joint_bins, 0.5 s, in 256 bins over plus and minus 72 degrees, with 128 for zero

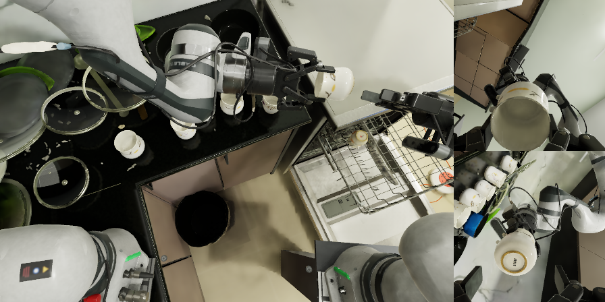R joints -55 24 16 -142 63 84 76, 384 -271 222, 21 97 8, -50 4 86, 89. L joints 11 33 -41 -130 -101 117 41, 401 -179 224, -8 -100 -1, 50 -4 87, 66. Camera 66 -2 718, 32 6 -94, 7 -100 -4

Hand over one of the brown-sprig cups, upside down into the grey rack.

133 130 134 126 137 135 126 255 128 128 128 128 128 128 128 73
